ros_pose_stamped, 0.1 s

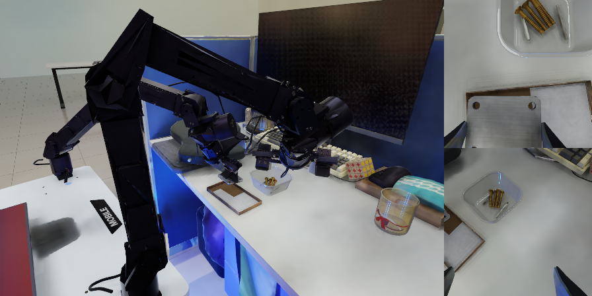R 372 -334 161, 58 44 -68, 59 -81 -3, 83. L 362 -136 64, 50 -6 -86, -16 -99 -2, 64. Camera -101 -636 444, 60 69 -40, 75 -66 0
right_pose: {position: {x: 0.3719, y: -0.3341, z: 0.1614}, orientation: {x: -0.875, y: -0.277, z: -0.375, w: 0.134}}
right_gripper: {position: 0.0833}
left_pose: {position: {x: 0.3623, y: -0.1357, z: 0.0635}, orientation: {x: 0.961, y: -0.082, z: 0.263, w: 0.011}}
left_gripper: {position: 0.0645}

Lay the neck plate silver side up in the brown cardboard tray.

right_pose: {position: {x: 0.3719, y: -0.3342, z: 0.1611}, orientation: {x: -0.874, y: -0.278, z: -0.375, w: 0.133}}
right_gripper: {position: 0.0841}
left_pose: {position: {x: 0.3579, y: -0.1449, z: 0.0573}, orientation: {x: 0.961, y: -0.074, z: 0.268, w: 0.006}}
left_gripper: {position: 0.0231}
